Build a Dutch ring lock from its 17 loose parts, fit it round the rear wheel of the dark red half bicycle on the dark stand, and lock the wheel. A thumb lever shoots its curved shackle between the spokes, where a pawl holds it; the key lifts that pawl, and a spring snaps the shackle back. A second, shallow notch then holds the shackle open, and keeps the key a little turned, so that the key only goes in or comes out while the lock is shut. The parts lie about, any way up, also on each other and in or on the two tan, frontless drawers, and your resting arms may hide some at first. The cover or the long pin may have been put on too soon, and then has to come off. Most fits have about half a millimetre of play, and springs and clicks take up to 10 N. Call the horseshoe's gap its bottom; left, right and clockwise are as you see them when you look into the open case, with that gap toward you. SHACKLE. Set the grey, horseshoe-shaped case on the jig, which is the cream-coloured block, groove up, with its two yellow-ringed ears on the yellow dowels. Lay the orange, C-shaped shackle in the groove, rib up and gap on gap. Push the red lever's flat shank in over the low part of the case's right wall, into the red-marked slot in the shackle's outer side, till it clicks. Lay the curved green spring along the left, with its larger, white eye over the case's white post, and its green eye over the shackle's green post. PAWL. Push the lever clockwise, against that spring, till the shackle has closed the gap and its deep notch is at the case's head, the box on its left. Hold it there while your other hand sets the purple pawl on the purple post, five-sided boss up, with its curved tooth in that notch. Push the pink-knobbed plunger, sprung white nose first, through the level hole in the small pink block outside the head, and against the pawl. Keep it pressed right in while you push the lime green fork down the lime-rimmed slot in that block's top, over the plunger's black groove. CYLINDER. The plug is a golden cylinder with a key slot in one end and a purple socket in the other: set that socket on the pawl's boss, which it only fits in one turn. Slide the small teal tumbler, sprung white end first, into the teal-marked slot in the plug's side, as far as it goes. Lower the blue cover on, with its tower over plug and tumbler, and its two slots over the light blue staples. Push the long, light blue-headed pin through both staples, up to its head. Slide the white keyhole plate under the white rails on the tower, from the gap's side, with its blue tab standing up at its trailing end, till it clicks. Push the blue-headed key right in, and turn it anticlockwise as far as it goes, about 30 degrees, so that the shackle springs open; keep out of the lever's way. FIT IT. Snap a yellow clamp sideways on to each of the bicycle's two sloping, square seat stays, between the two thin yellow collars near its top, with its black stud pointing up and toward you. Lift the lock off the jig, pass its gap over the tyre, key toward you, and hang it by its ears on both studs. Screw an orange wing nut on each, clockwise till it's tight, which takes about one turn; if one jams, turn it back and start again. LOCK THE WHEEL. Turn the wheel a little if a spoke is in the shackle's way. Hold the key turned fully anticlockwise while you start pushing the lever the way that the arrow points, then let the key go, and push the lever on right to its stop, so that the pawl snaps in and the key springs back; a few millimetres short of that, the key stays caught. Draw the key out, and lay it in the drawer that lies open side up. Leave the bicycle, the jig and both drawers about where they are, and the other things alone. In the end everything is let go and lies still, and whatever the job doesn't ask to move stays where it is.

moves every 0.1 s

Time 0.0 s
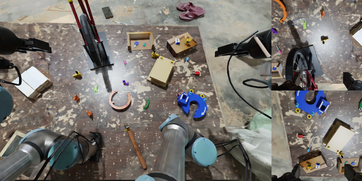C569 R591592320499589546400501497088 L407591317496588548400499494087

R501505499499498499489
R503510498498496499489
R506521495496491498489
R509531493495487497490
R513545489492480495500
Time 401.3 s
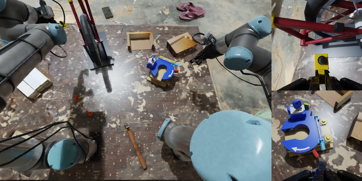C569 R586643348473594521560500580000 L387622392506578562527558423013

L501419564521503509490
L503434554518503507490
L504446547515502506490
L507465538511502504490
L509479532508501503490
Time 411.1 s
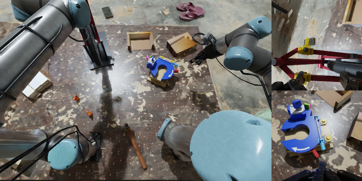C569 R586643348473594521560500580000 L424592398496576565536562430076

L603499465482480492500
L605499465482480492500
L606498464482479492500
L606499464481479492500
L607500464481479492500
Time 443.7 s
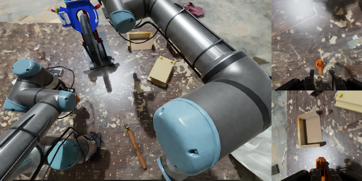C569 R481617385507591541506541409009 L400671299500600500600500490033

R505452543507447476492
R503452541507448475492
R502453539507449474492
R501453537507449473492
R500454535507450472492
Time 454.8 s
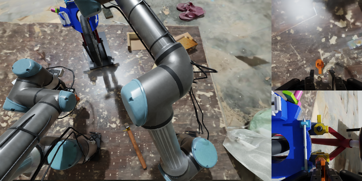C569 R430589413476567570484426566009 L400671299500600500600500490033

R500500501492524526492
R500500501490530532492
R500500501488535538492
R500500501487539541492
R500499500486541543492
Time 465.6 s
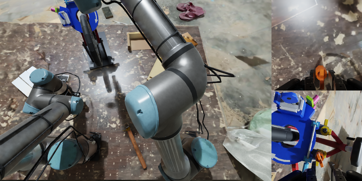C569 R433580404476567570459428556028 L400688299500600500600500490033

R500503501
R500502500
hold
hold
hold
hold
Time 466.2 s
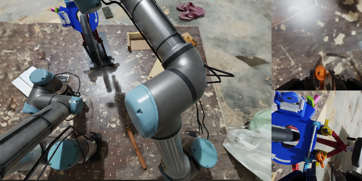C569 R433581404476568570459428556028 L400688299500600500600500490033

hold
hold
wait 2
L500499500500499500466
L500500500500499500466
L500500500500499500466
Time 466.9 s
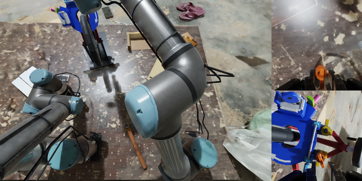C569 R433581404476568570458428556028 L400688299500600500600500491026

hold
L500500500500500500480
L500500500500500500491
L500500500500500500491
L500500500500500500491
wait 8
R505502500499498501500 L500493500
R509503500498496501500 L500487500
R519505500496491503500 L500473500
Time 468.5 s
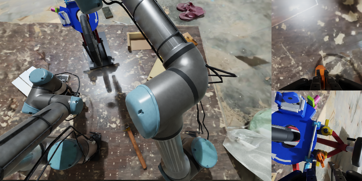C569 R434581404475568569458428556028 L400687299500600500600500491009

R527506500495487503500 L500462501
R540509500492481505500 L500450504501501500491
R550511499491476506500 L501441506501502501491
R557512499489473507500 L501428510502504502491
R561513498489471508500 L502416514503505503491
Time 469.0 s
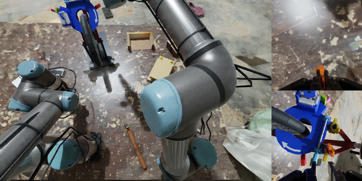C569 R446584405459572556451431553028 L400672300500600501599501490009

R557512498489473508500 L502405517503506504491
R552511498490475507500 L502398519504507504491
R541508498492481506500 L503393519504507504491
R532506498494485505500 L503391520504507504491
R521504499497490503500 L503389520504507504491
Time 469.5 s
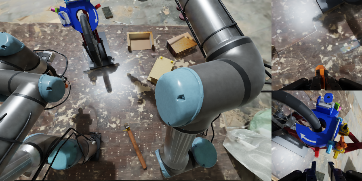C569 R460587404443573537444432547028 L401642306496600505598505484009

R513503499498494502500 L503389520504507505491
R507502499499497501500 L502389520504507505491
R503501499 L502389520504507505491
L502392521503508505491
L503395521503508505491
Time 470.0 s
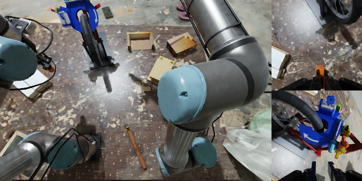C569 R462587404440573534443432546028 L402609313491599509597511477009

L503407523504508505491
L504419525504509505491
L504436528505509506491
L505450531505510506491
L505465536506512507491
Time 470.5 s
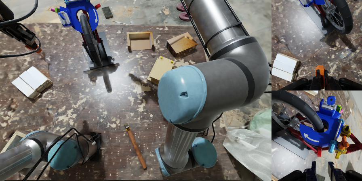C569 R462587404440573534443432546028 L403586320487598515593517469009

L506476540507513508491
L508485551508516510491
L509491560510519512491
L511495575512523515491
L513496586514527517491
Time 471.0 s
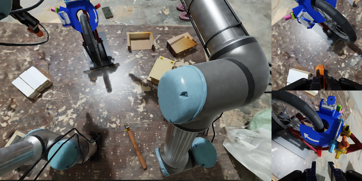C569 R462587404441573534443432546028 L405581337480594526584531455009

L515498597516530520491
L517499604517533521491
L518499608518534522491
L518499609518534523491
L517499604517533522491
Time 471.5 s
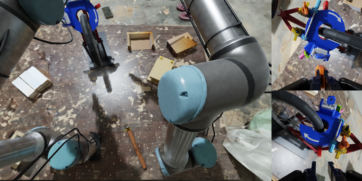C569 R462587404441573534443432546028 L409580368473582550556556439009

L516499598516531521491
L513501586514527518491
L510503576512523515491
L505508561509516511491
L501511550506511508491
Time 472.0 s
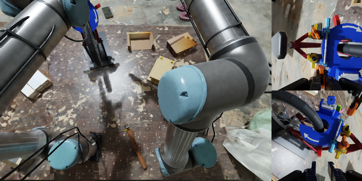C569 R462587404441573534443432546028 L413581393476570568527572436009

L498513538504507505491
L496515529502504503491
L496512520
L497508512
L498504507
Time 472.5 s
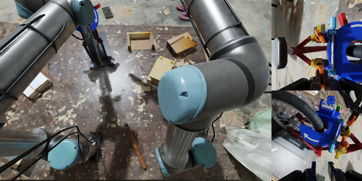C569 R462587404441573534443432546028 L412585401477567570522574437009

L499502504
L499501502
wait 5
L500501501
L500502502
L500503503
L499504503
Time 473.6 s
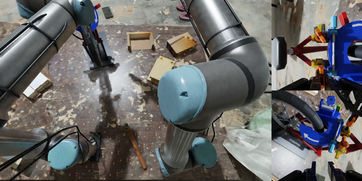C569 R462587404440573534443432546028 L411586402477567571522574437009

L499504503
L499504503
L499504503
L499503503
L499503503
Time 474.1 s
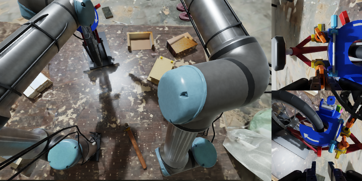C569 R462587404440573534443432546028 L411587403477567571522574437009

L499503503
L499503503
L499503503
L500503503
L500503503
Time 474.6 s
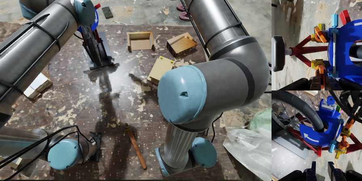C569 R462587404440573534443432546028 L411587404477567571522574437009

L500503503
L499503503
L499502502
L499502502
hold
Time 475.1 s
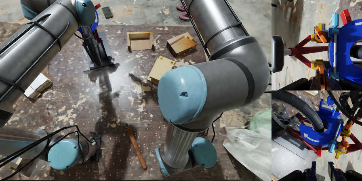C569 R462587404440573534443432546028 L411588405477567571522574437009

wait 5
L500501501
hold
L500501502
L500502503
L500501502
L500502502
L500502502
L499502502
L499502503
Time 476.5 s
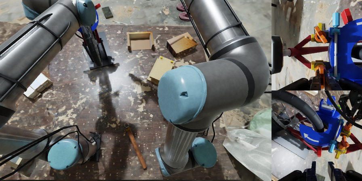C569 R462587404440573534443432546028 L410589406477567571522574437009

L499502502
hold
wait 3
L500500500499503503491
L500500500498505506491
L500500500496511512491
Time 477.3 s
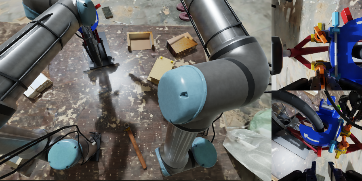C569 R462587404440573534443432546028 L410589407477567571519574436009

L500501500495517518491
L500501500492524526491
L500501500490530532491
L500501500488535537491
L500501500487538541491
